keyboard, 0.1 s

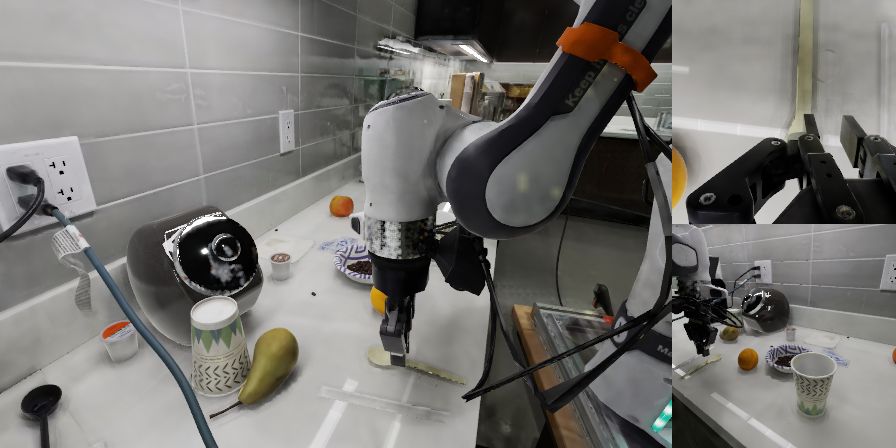R 102 363 380, 10 99 -4, -35 -1 -94, 25. Camera 404, 1 40 92, 100 -2 0

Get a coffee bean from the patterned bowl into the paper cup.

> d3 w1
